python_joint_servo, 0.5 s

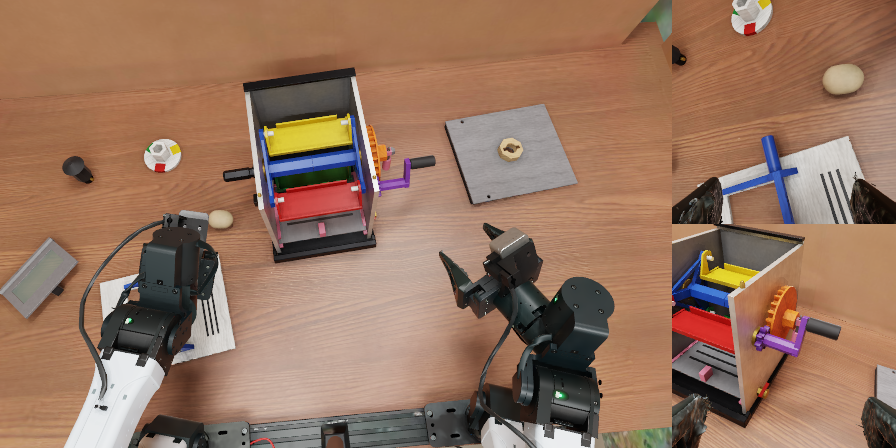R joints -18 30 32 -23 -42 -18, 246 -210 271, 87 41 -28, 45 -89 6, 69. L joints -16 62 46 -35 -21 6, 300 229 184, 65 19 -74, -12 -93 -34, 61. Camera 54 -9 947, 34 -2 -94, -9 -100 -1
right.servo_j([-0.320, 0.528, 0.551, -0.409, -0.729, -0.309])
right.gripper.move(0.069)
left.servo_j([-0.273, 1.091, 0.807, -0.615, -0.372, 0.099])
left.gripper.move(0.061)

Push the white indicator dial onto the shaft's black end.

right.gripper.move(0.070)
left.servo_j([-0.193, 1.331, 0.890, -0.423, -0.326, -0.031])
left.gripper.move(0.062)
